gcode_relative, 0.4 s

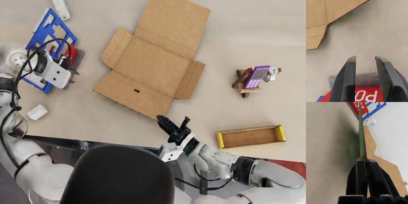R 222 -14 60, 54 82 -18, 48 -13 87, 2. L 298 267 72, 15 -46 -87, -87 36 -34, 24. Camera 83 -21 684, 29 6 -96, 19 -98 0

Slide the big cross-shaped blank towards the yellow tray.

T1 G91 G1 X-31.6 Y-31.1 Z0.4 A-0.3 B-0.1 C7.3 S0.0
T2 G91 G1 X0.0 Y0.0 Z0.0 A0.0 B0.0 C0.0 S23.5
